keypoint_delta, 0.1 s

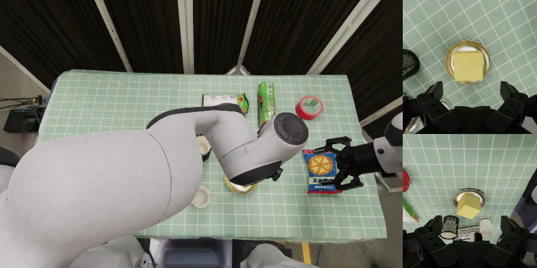R 367 643 146, -57 82 0, 0 0 -100, 85. L 175 693 153, 1 100 -1, 85 -2 -53, 85. Camera 876, 1 93 36, 100 -1 0

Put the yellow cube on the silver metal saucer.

R500500500500500505500500496 L492503501504501500496499504
